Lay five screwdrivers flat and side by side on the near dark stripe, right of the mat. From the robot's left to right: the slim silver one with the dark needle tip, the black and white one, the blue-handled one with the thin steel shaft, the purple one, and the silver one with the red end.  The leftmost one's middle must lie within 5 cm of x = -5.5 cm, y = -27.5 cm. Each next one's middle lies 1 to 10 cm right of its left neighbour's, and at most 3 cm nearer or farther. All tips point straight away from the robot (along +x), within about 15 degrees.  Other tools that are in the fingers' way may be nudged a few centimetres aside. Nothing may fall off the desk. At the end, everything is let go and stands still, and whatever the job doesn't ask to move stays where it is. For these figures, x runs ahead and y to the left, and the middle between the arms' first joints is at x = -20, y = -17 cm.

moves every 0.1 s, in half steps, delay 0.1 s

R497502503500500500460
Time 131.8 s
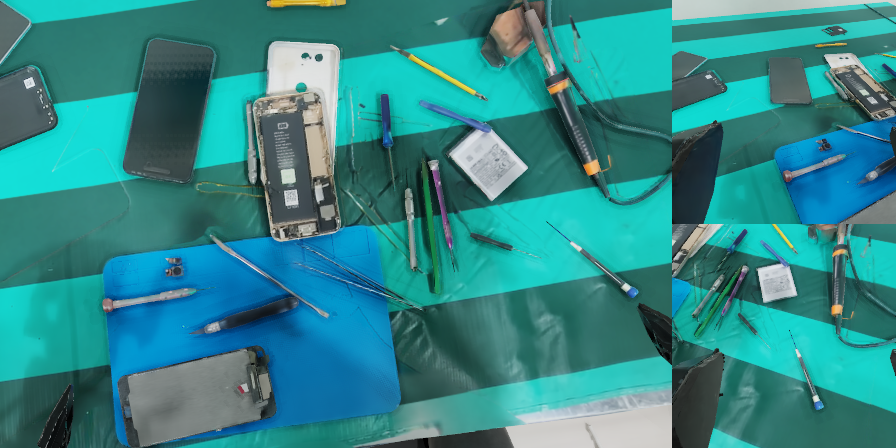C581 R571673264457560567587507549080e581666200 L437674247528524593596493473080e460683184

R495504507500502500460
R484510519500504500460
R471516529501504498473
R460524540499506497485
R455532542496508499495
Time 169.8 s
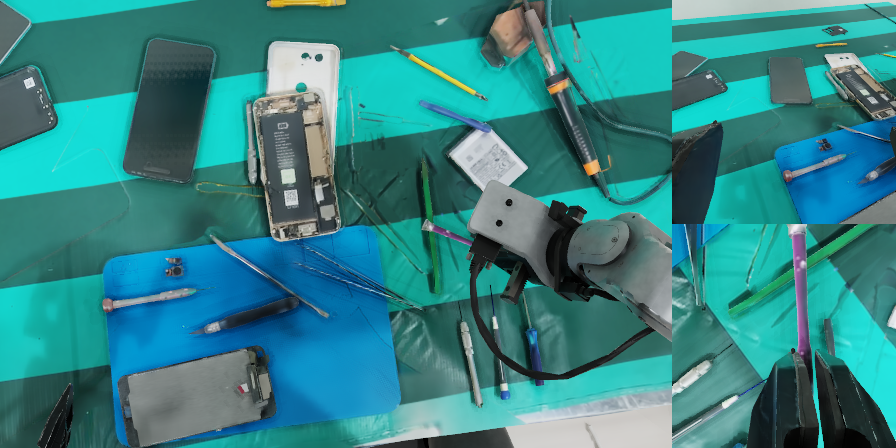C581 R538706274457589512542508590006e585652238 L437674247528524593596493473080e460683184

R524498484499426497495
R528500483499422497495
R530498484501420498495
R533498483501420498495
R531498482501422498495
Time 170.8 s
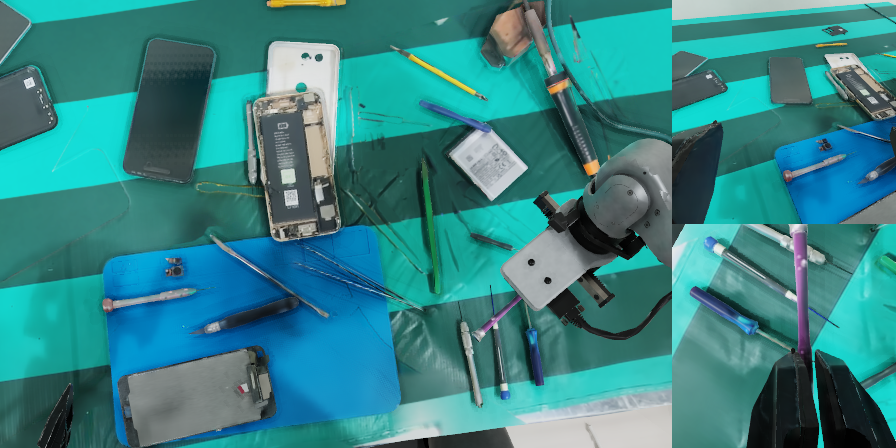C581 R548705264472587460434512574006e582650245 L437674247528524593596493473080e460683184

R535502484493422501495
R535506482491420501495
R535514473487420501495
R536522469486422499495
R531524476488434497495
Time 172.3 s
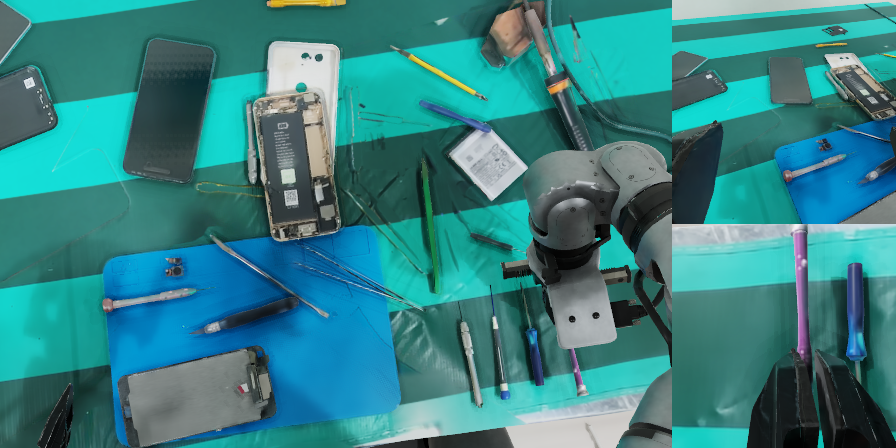C581 R557712257520581445402514486006e568652258 L437674247528524593596493473080e460683184

R502498505
R501498503
hold
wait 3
R500508500
R500514500
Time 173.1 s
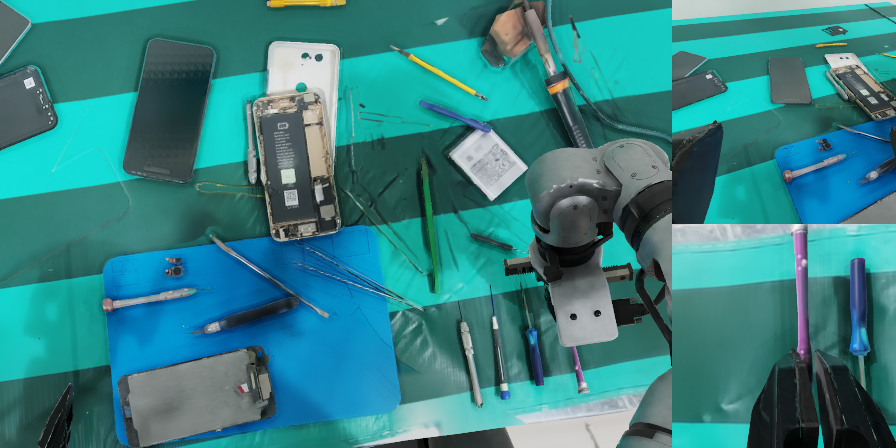C581 R558711257520581445402515486006e568652258 L437674247528524593596493473080e460683184

R500524500
R498528499
R500526500e480510507
R502522501e481504510
R507516499
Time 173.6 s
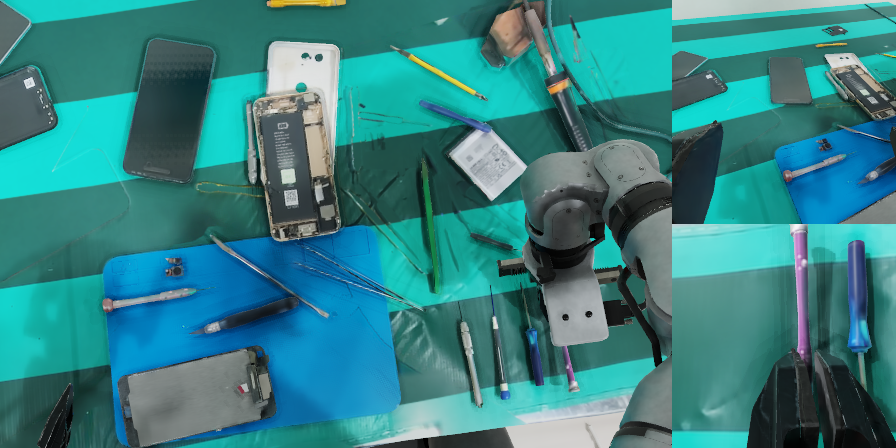C581 R557716258519582446402514487006e565655258 L437674247528524593596493473080e460683184

R504514495
R501506496500498500515
R501504496498498499515
R500502496500500500511
R500502496
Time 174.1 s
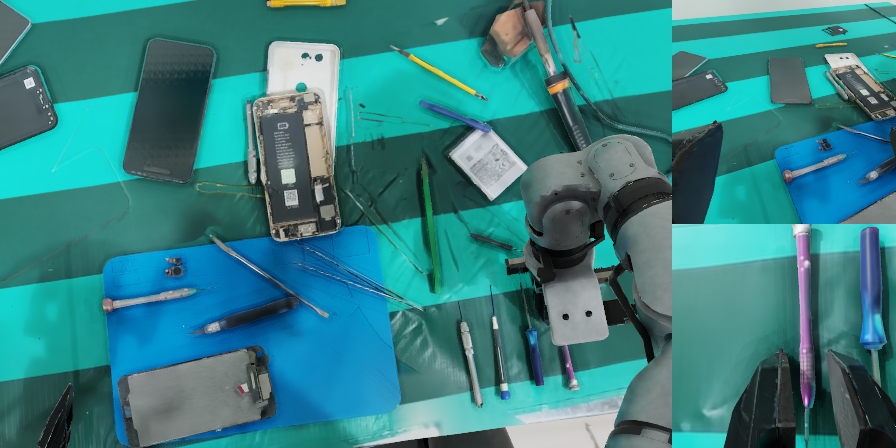C581 R558718258520582446402515487019e564655259 L437674247528524593596493473080e460683184

R498502495
R499502497
R501502498
R501492498
R500480496
R499462497
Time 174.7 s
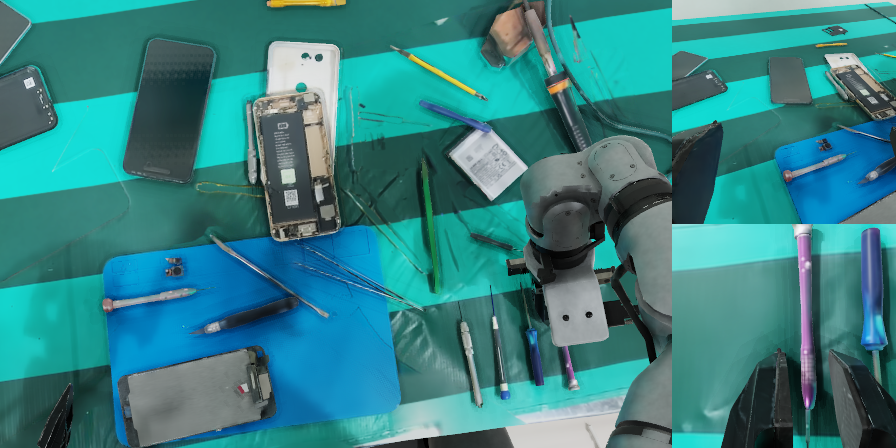C581 R558717258521582446402516487019e564654259 L437674247528524593596493473080e460683184

R495448502e512446509
R483446500499504504500e507442509
R478452496497510503500
R455466493497522503500
R438474499499530504500
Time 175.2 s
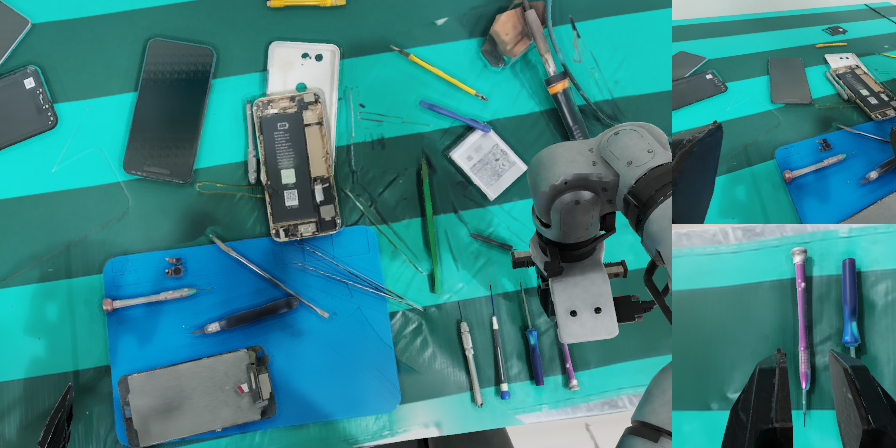C581 R556707258519582446402516490020e567644260 L437674247528524593596493473080e460683184

R408484504502542505500
R389490507504552506500
R371496509505560504500
R363496510504562506500
R359494513507564505500
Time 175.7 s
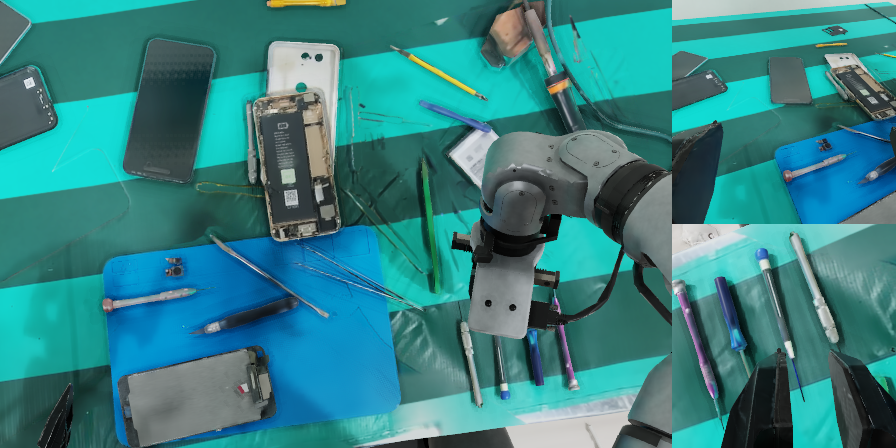C581 R536706259499584445404514523020e564641262 L437674247528524593596493473080e460683184

R358492516507566505500
R356492516507568505500
R356492516507568505500
R353492517507570503500
R351490518508572501500e427522510
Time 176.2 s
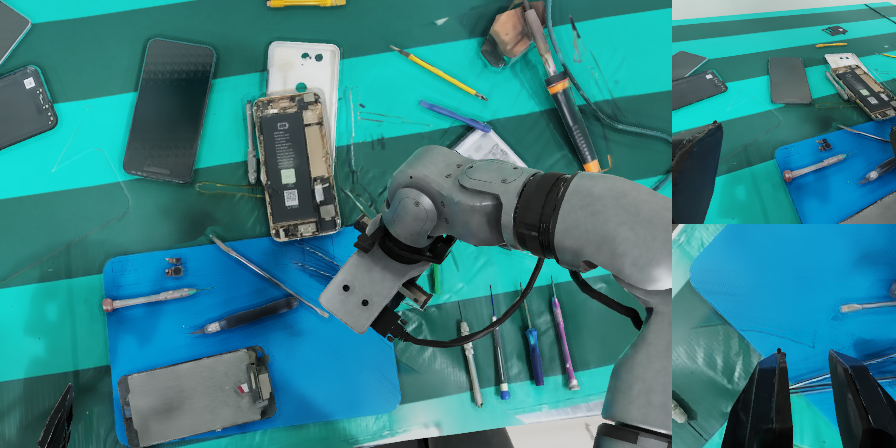C581 R505707261473587458425509566020e553641265 L437674247528524593596493473080e460683184

R350492520509574499500e413532502
R350494524509574499500
R366500528509570499500
R382506530507566499500
R412510527504552500500
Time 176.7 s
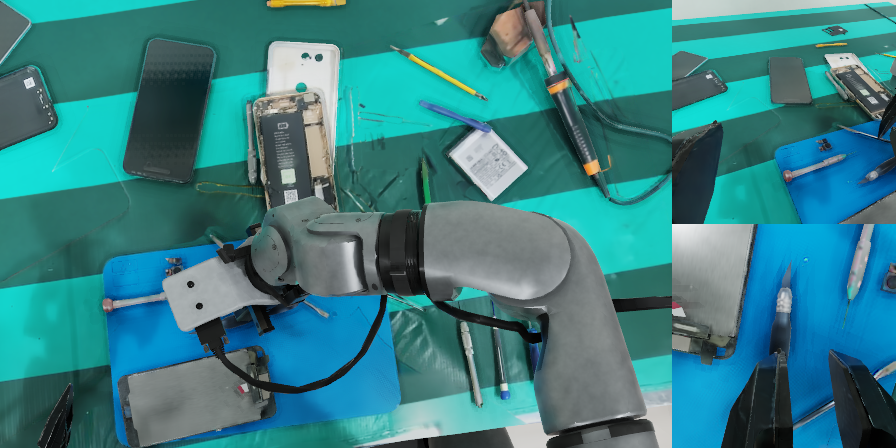C581 R473709262460590481465503594020e532647264 L437674247528524593596493473080e460683184

R435512523502540501500
R462508519501524503500
R478506513501514503500
R490500509501506503500
R490494503
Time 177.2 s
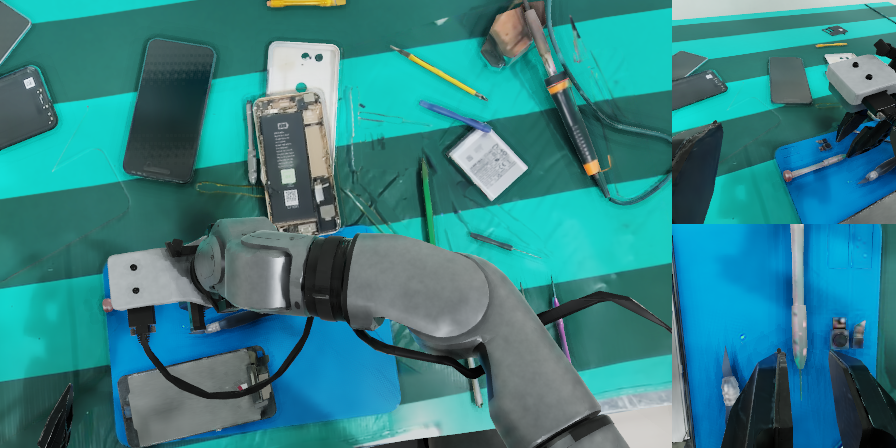C581 R462713266458590493487501599020e520651258 L437674247528524593596493473080e460683184

R490492498
R493492497
R493492497
R493492497
R494494500
R496494500
R497496501
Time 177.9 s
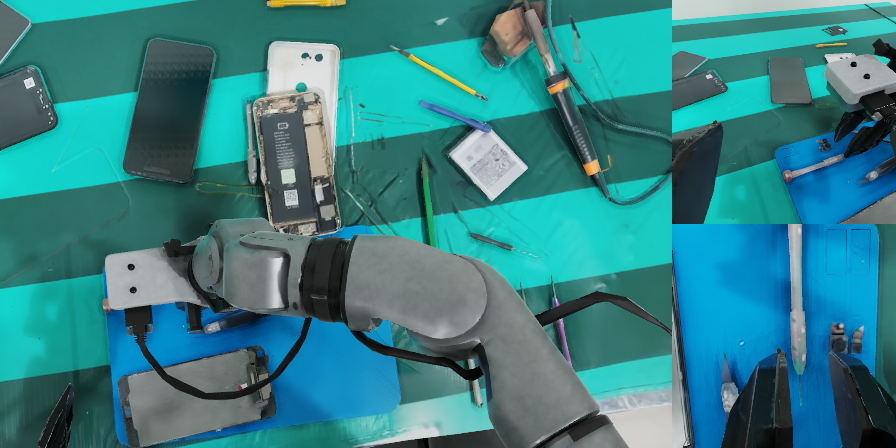C581 R462712266457590493487501599020e520651258 L437674247528524593596493473080e460683184

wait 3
R497502497
R494504493500496500500
R491508490
R490512487500494500500
R491520496
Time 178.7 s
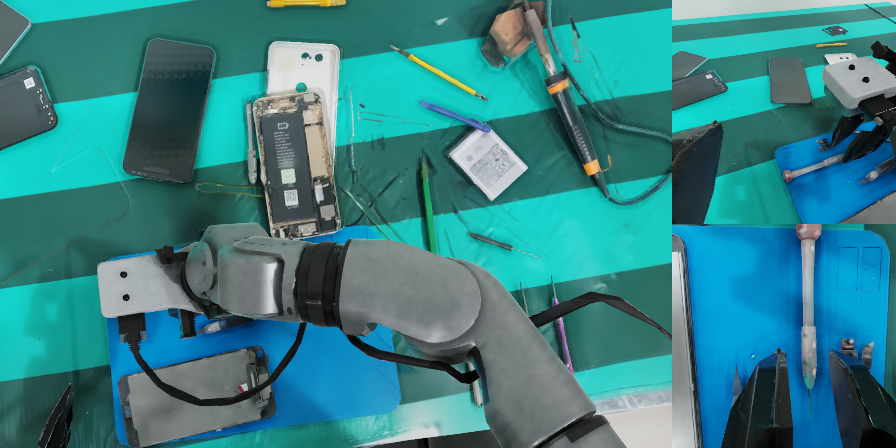C581 R460712264456589492485502599020e518651257 L437674247528524593596493473080e460683184

R492526499
R495526502
R498524506
R500520504
R503516503
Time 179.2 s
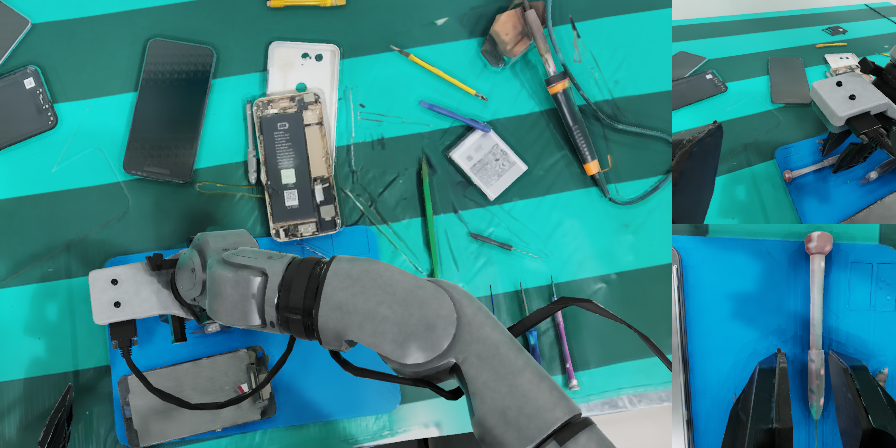C581 R457716263455589491484502599020e515653254 L437674247528524593596493473080e460683184

R506510502
R506508500
R504508500501498496480
R506508502501500496480
R508508501500500496493
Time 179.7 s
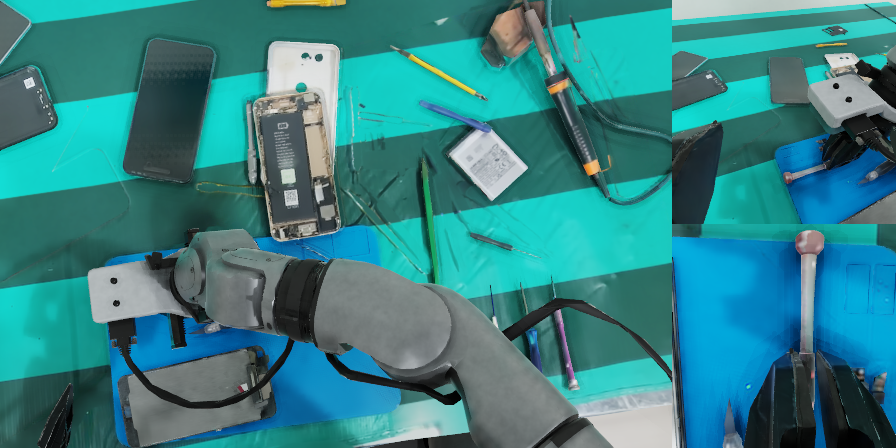C581 R456716264455589492484501599000e514654253 L437674247528524593596493473080e460683184

R509510495
R508510497
R506508496
R505496498
R505486498
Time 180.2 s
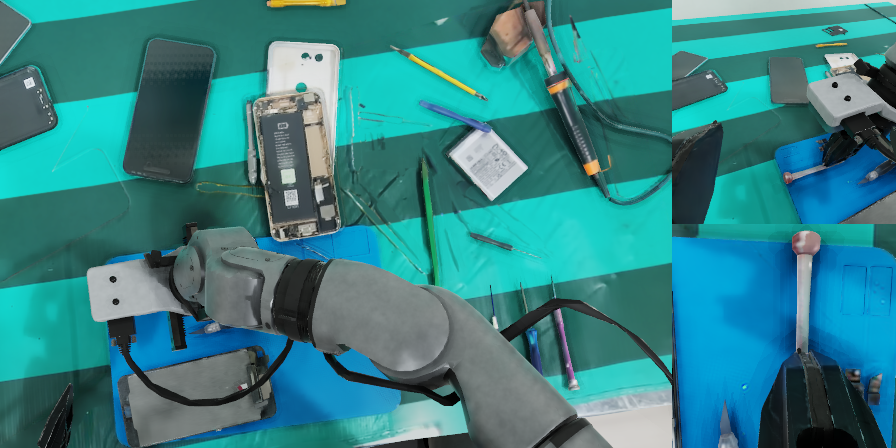C581 R456716264455589492483501599000e514653253 L437674247528524593596493473080e460683184

R505470498
R502456501
R498446495499498504500
R502448490498494506500
R518456492498488506500
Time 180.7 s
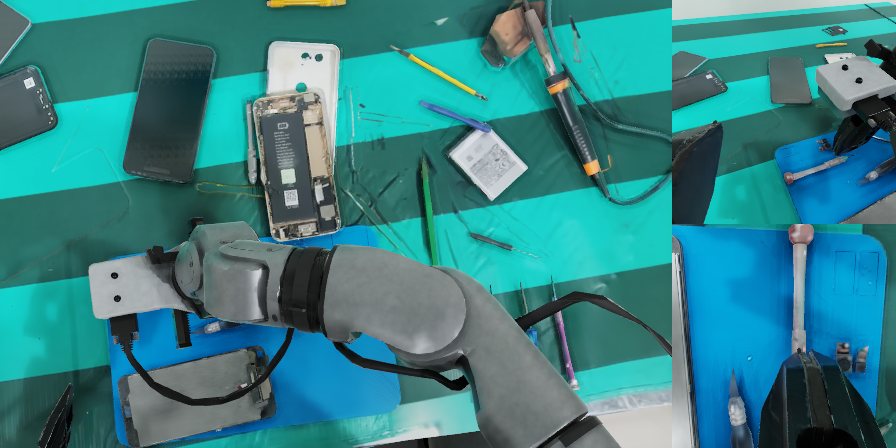C581 R459711264459591492483501599000e517650256 L437674247528524593596493473080e460683184

R529464492496482505500
R545474486496474505500
R558484484496466505500
R583488481498456506500
R602490483498446506500
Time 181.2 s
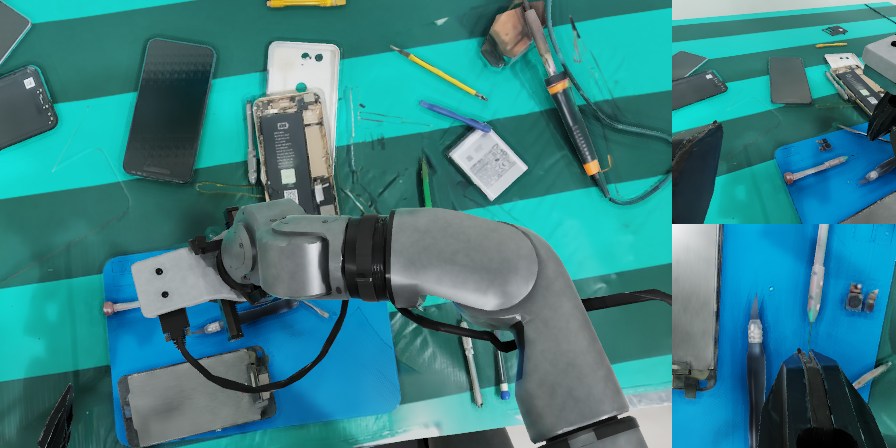C581 R472707264461591484469503595000e530646263 L437674247528524593596493473080e460683184

R617488478498438506500e611490514
R621488477498434506500e610492501
R624486481500434506500
R623484484500432506500
R623488483499434504500
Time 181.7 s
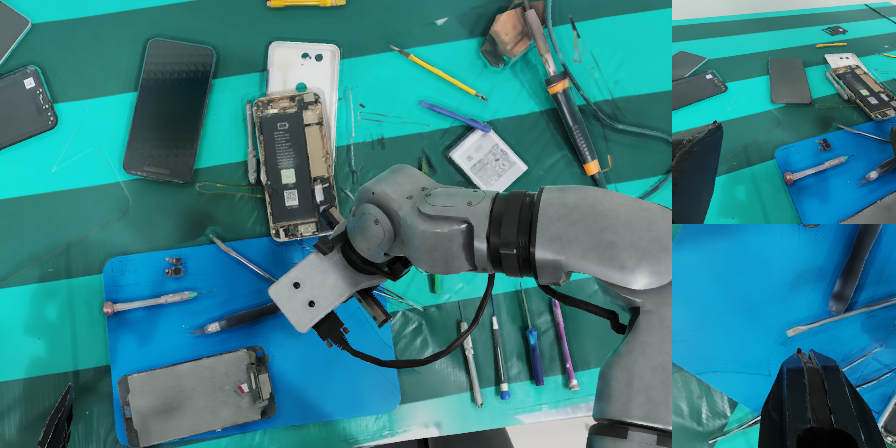C581 R502707262471590467434507575000e554643265 L437674247528524593596493473080e460683184

R623490484499434504500
R619490487500438504500e564500470
R618492491500440504500e556504468
R614490500502442505500
R613486504504442506500
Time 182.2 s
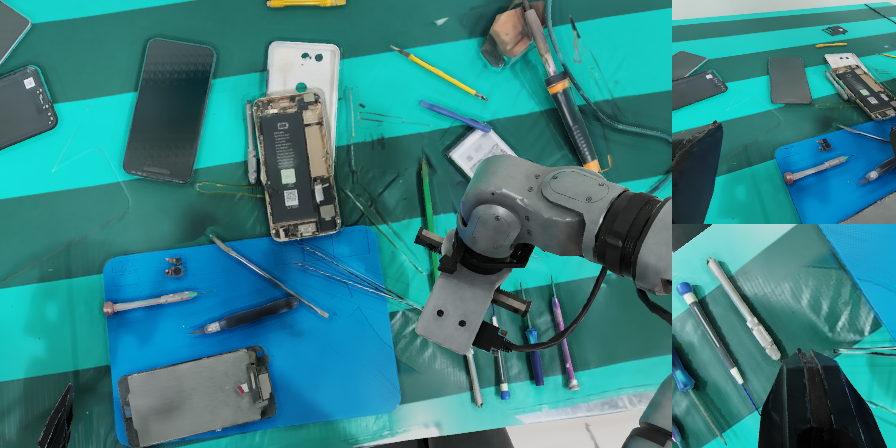C581 R531707258490588454408510539000e569642259 L437674247528524593596493473080e460683184

R615494503503446503500
R616500501501448503500
R608508500501452503500
R601514502501456503500
R576516504503466503500
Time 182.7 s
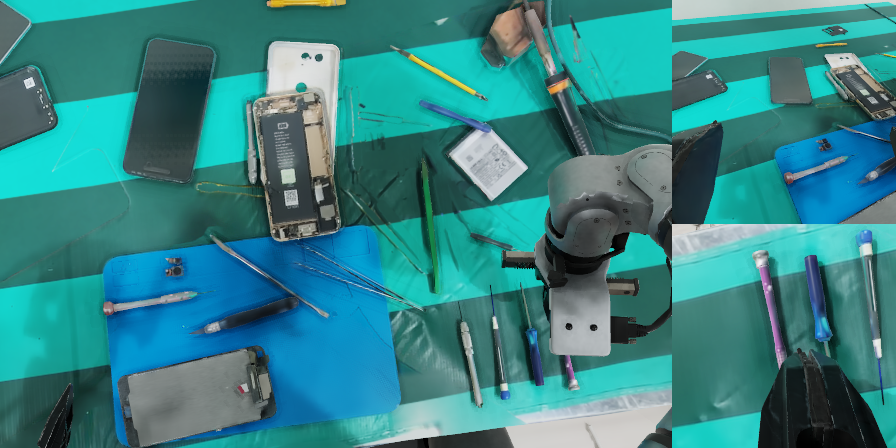C581 R556708257507588452400509501000e574643255 L437674247528524593596493473080e460683184

R558518506504474501500
R531514508504486501500
R518508509504492501500
R505502509
R500498504
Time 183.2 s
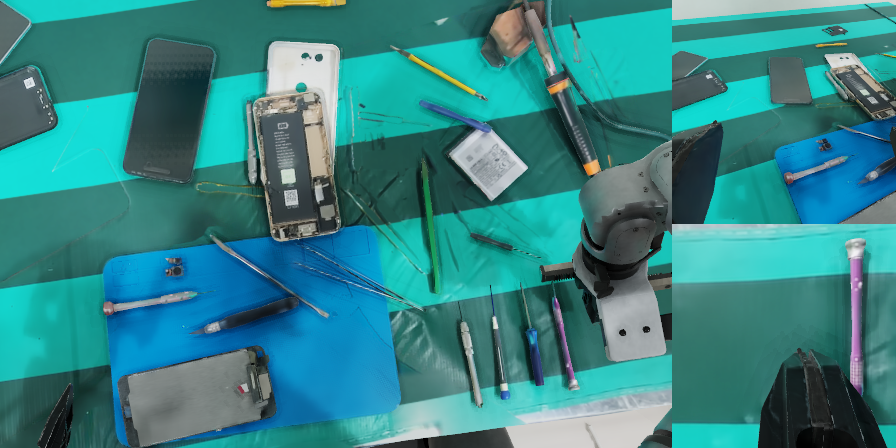C581 R566712258514588455401509486000e575647254 L437674247528524593596493473080e460683184

R499496504
R499496504
R499496504
R499496502
R499496502
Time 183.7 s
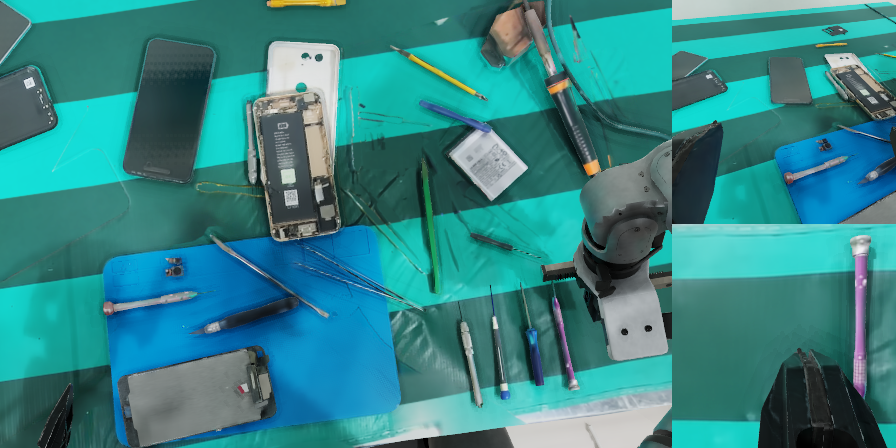C581 R566712258514588455401509485000e575647254 L437674247528524593596493473080e460683184

hold
hold
hold
hold
R496494500500502500520
R491488501500504500520
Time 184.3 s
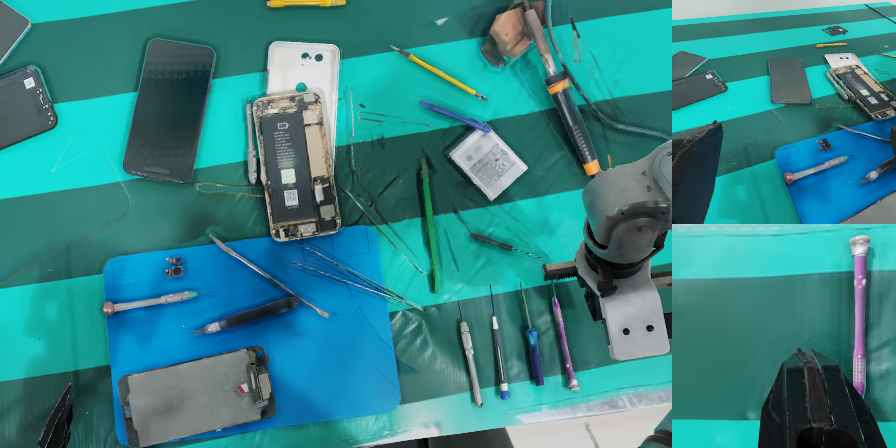C581 R566712258514589456401508486003e575647254 L437674247528524593596493473080e460683184

R471480501499512502513
R455476499497518503500
R430476498497530503500
R411478497497538503500
R394484496497546503500
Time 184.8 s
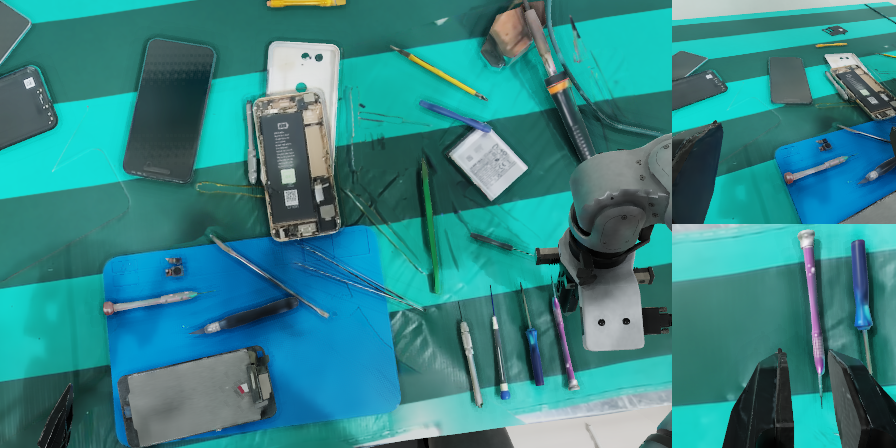C581 R558707260508589455400508498019e574643255 L437674247528524593596493473080e460683184

R387488498497548503500
R382494498497550503500
R380496499497550503500
R379498501499550504500
R378496503499550502500
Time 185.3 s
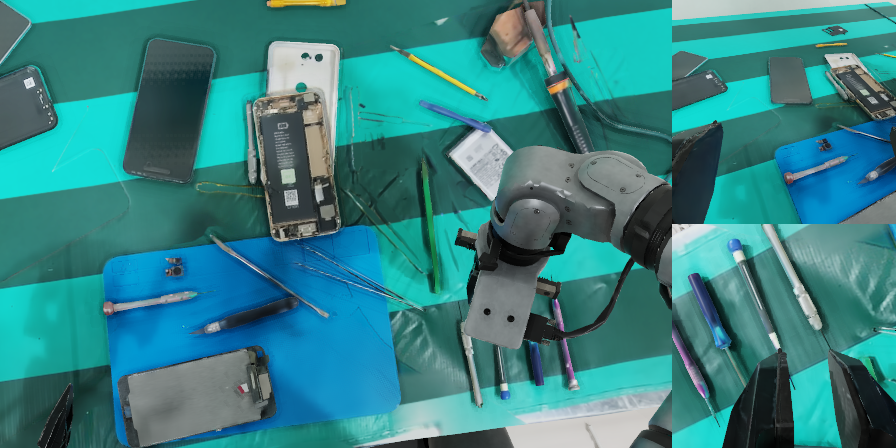C581 R534706260491589455406507533019e570642258 L437674247528524593596493473080e460683184

R377496505501552503500
R377496507501552503500e452526522
R372496507501554503500e444532521
R367492509500556504500
R364492510501560503500
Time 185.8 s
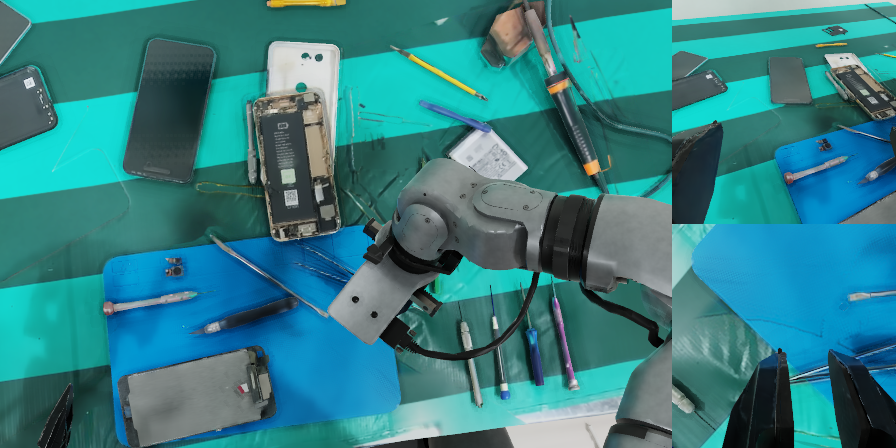C581 R504707261473589464428505569019e557647263 L437674247528524593596493473080e460683184

R364492512501562503500
R365496515502562501500
R368500518503564499500
R380506519504558500500
R394512518504552501500e399532462
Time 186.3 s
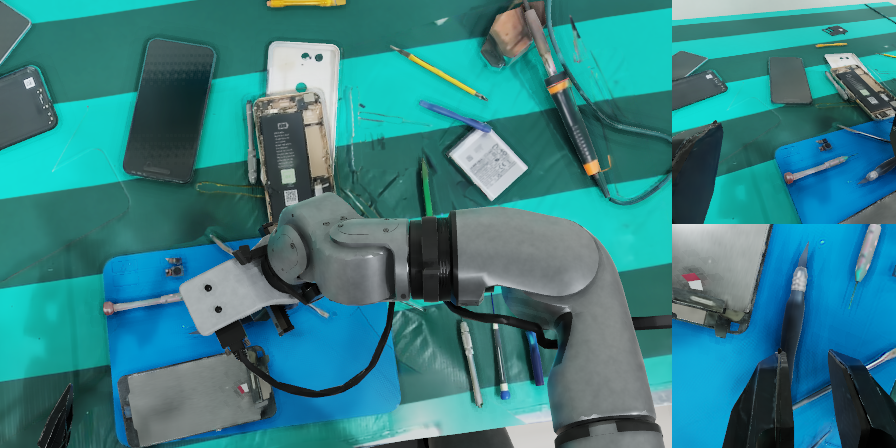C581 R477707262461590479459503591019e537653263 L437674247528524593596493473080e460683184

R422516518502540501500e421526460
R441520517502532501500
R467514517504520500500
R480512507502510501500
R487504501
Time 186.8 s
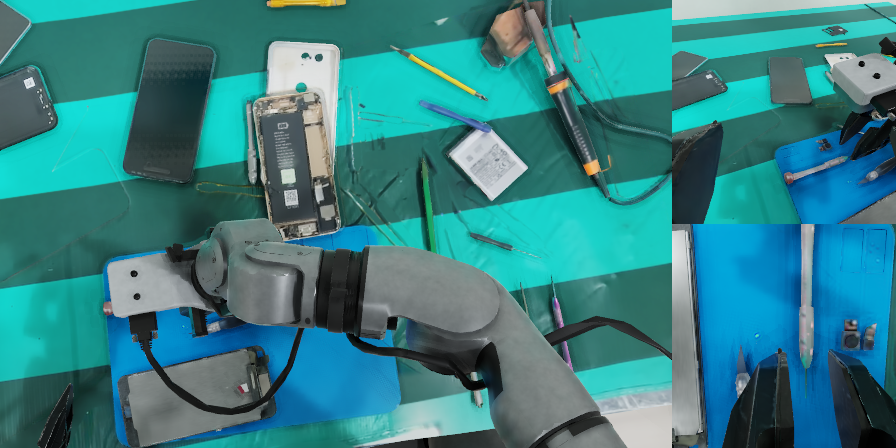C581 R463712264457590491484503599019e522657257 L437674247528524593596493473080e460683184

R491500496
R492496493
R491494490
R491494490
R491494490
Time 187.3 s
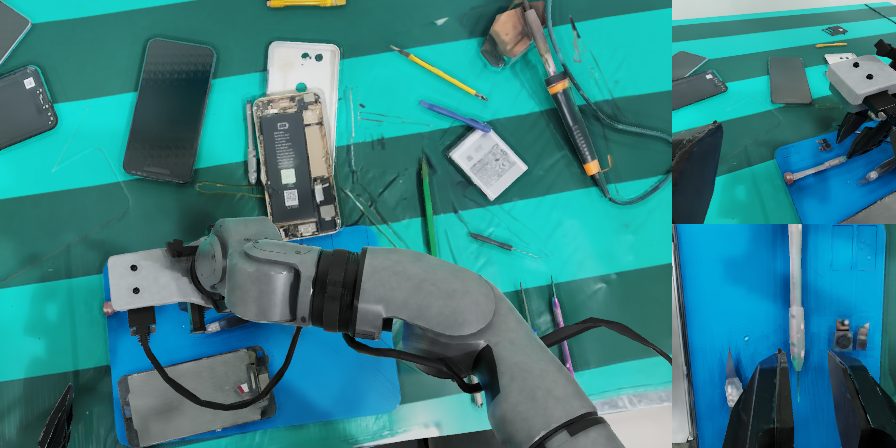C581 R462712265457590492486502599019e521657256 L437674247528524593596493473080e460683184

R492496493
R495498496
hold
hold
hold
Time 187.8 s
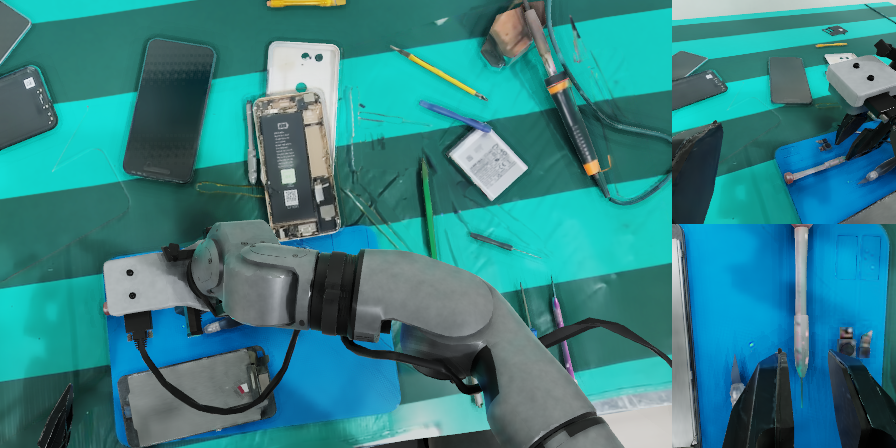C581 R461712264457590492485502599019e521658256 L437674247528524593596493473080e460683184

R496506499
R493514497
R488524497
R489532500
R493532501
R497528503
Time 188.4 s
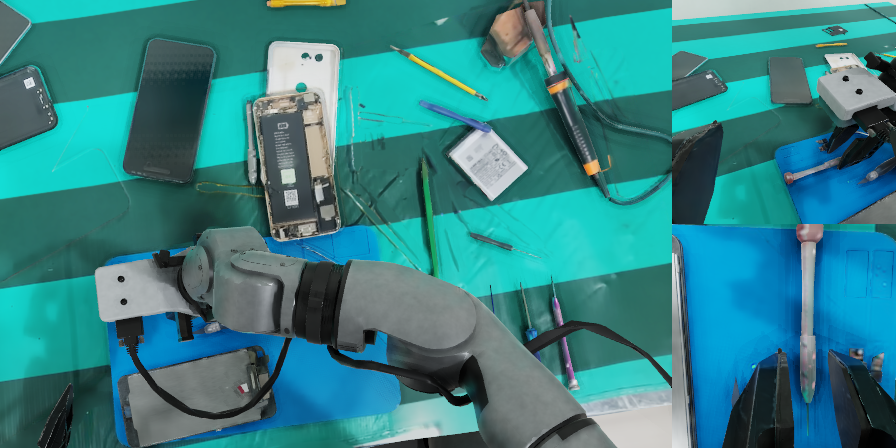C581 R458715263456589491484502599019e518658253 L437674247528524593596493473080e460683184

R499522504
R501516503
R503512503
R504508501
R504506500501498498481
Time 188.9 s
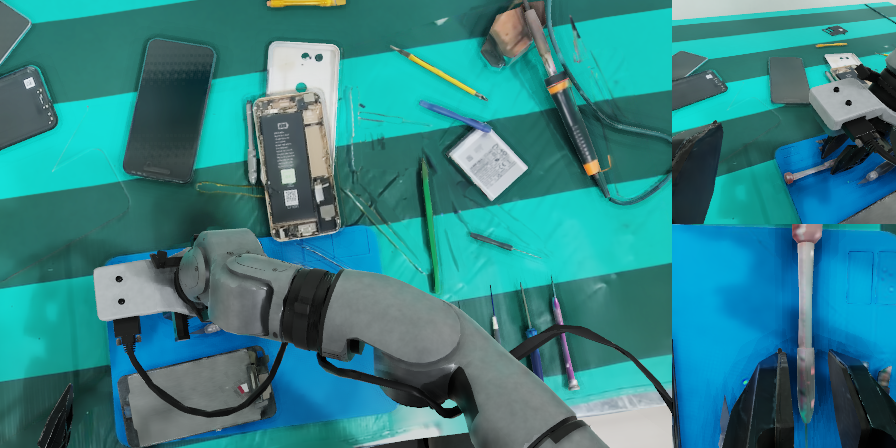C581 R457718264456589491485502599019e515659251 L437674247528524593596493473080e460683184

R504506500501498496481
R506506502503500497492
R506506502501500496493
R504506500501500498493
R506506502
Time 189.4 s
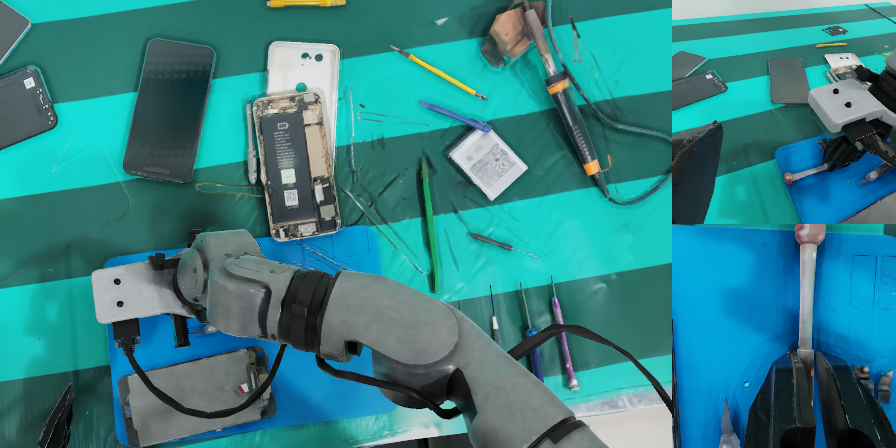C581 R457718263456589491483501599008e515659251 L437674247528524593596493473080e460683184

R506504500
R506506500
R504504500
R504504500
R504504500
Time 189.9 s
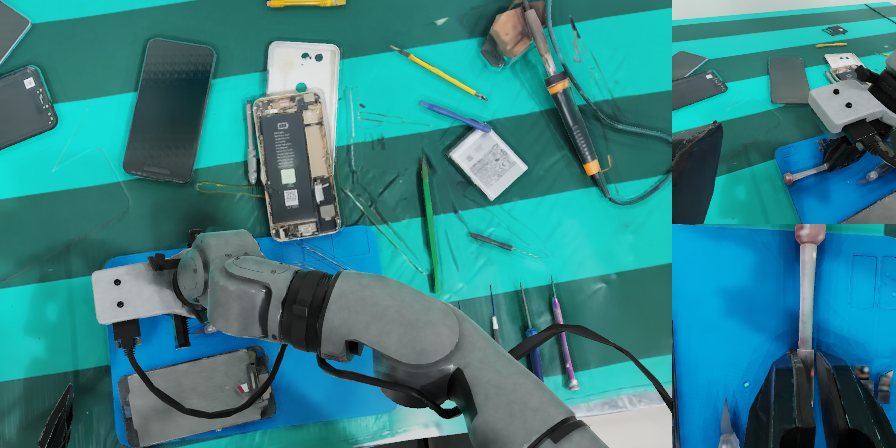C581 R457718263456589492483501599008e515658251 L437674247528524593596493473080e460683184

R504504501
R504504500
R504504501
hold
R504504501
hold
R503502499
R503502499
R503502499
hold
R503504499
R503492499
R502480501
R503462499
R496446499
R494436493496494505493
R499438491493490506493
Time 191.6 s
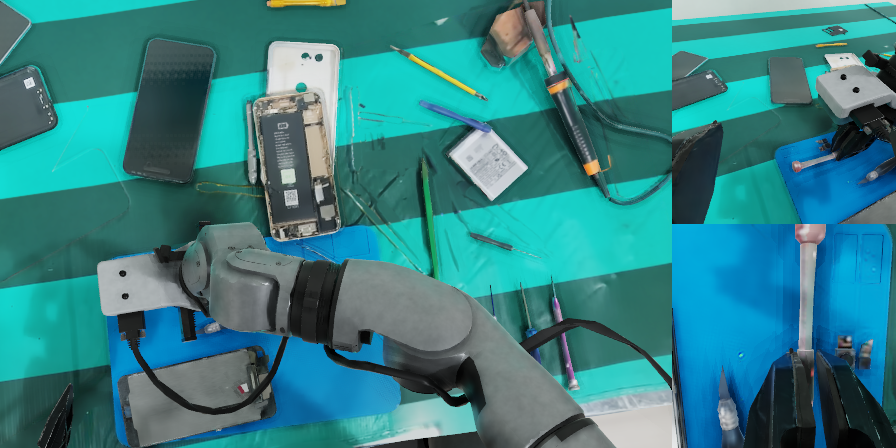C581 R460712265459591493484500599008e519657255 L437674247528524593596493473080e460683184

R519450495490482504493
R534460496488476504493
R559472498484464502493
R576478498482454501493
R597482500481446499493
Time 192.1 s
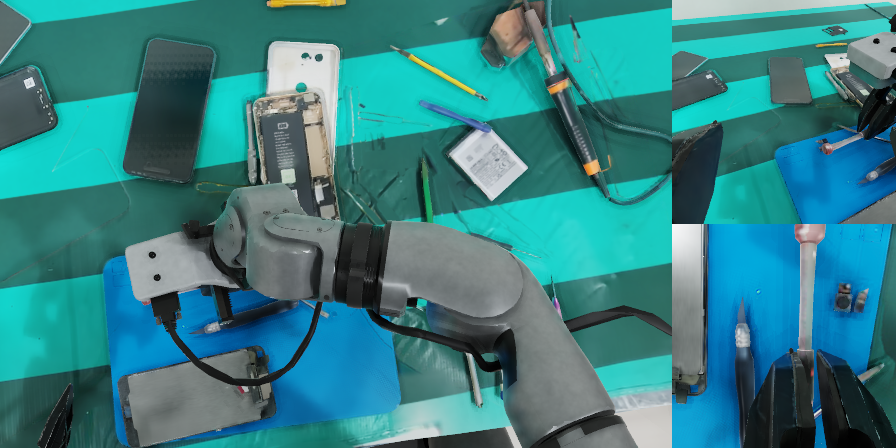C581 R471707267463591480472510596008e527653261 L437674247528524593596493473080e460683184

R608484498479438498493
R617486499484436498493
R620486501486436499493
R621486499492436499493
R618486496496436500493
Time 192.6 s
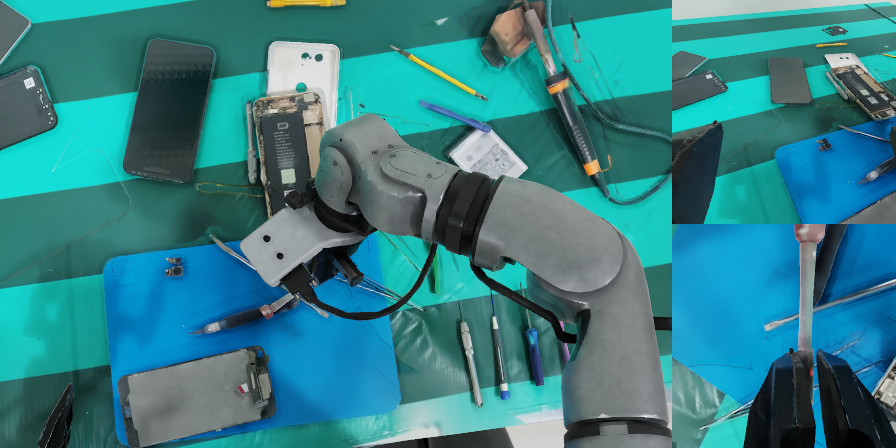C581 R502707268484587453435527571008e546650265 L437674247528524593596493473080e460683184

R618486496499438504493
R616486490500438506493
R617488487503440510493
R618488485504440512493
R618488480504438517493
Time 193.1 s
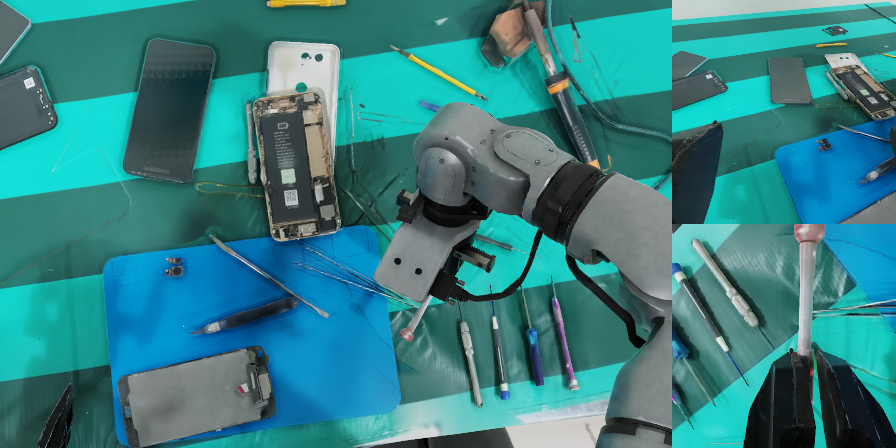C581 R528706266502586449414528543008e560648262 L437674247528524593596493473080e460683184

R618488480505438519493
R611494480504442521493e552474471
R603498479504444521493e540478475
R587508481503454520493
R579514484502462516493
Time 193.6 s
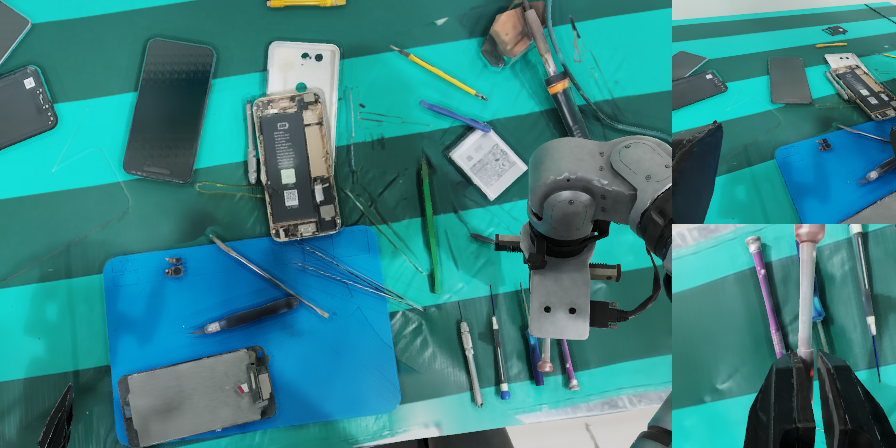C581 R554707260512587452401516505008e572645256 L437674247528524593596493473080e460683184

R557518493501472513493
R545516501503478510493
R526512506503486508493
R512508507504492506493
R503500510505496504493
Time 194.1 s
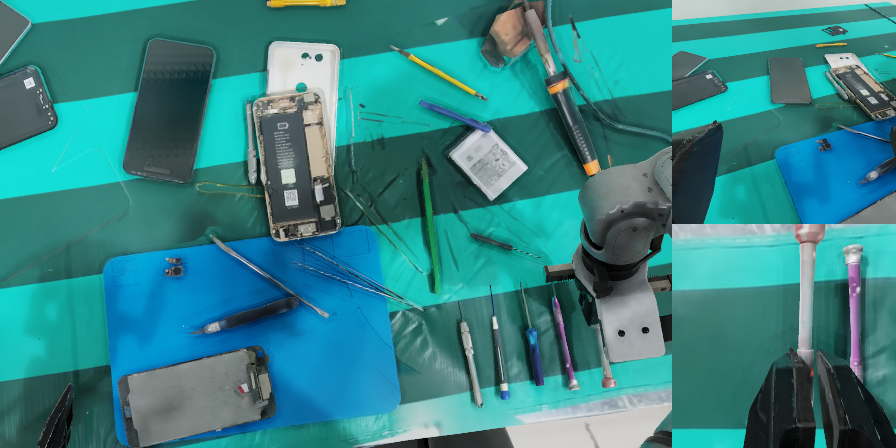C581 R566712257514587454401509487008e575649253 L437674247528524593596493473080e460683184

R498496510
R494494509
R495494507
R495494507
R497494507
R497494507
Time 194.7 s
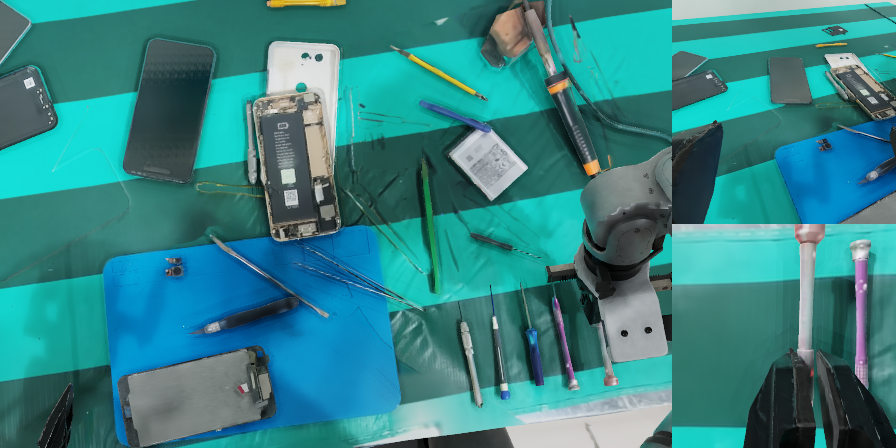C581 R566712257514588455401509486008e575649253 L437674247528524593596493473080e460683184

R499496504
hold
hold
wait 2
R500506500
R500514500
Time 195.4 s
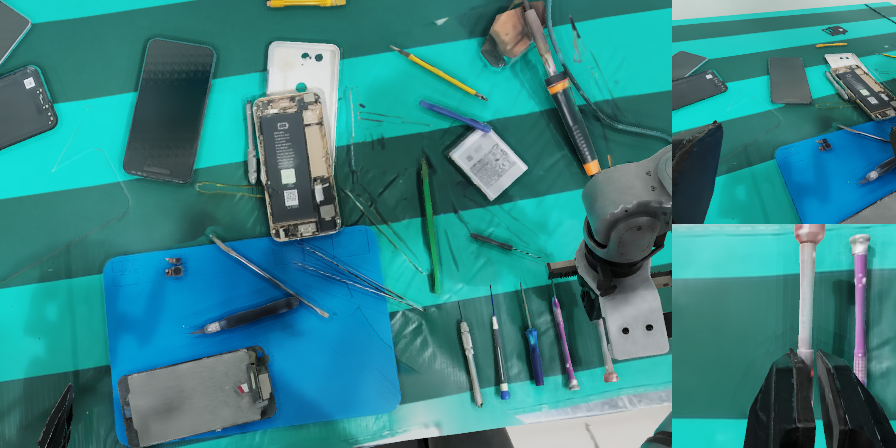C581 R566712258514589456401508486008e575649253 L437674247528524593596493473080e460683184

R500524500
R503528499
R503526499
R504522500
R502516501
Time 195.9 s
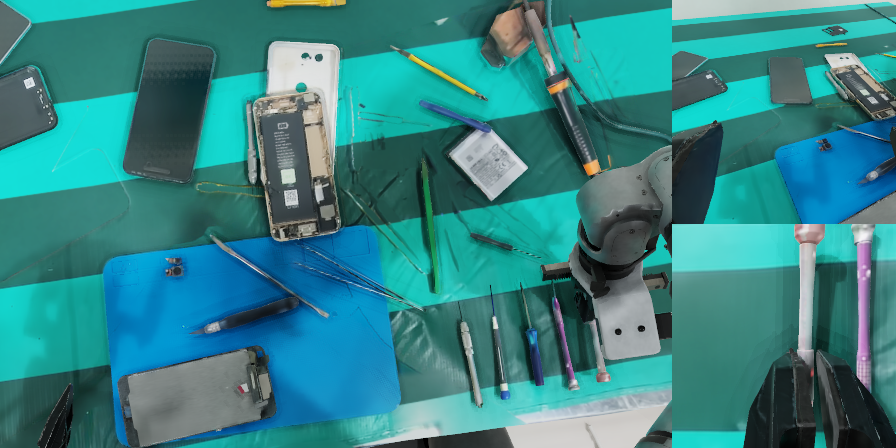C581 R565716258513589456401507486008e574653253 L437674247528524593596493473080e460683184

R502512501
R503508499498500499514
R501506496498500499511
R501504496498498499508e499494504
R501502496
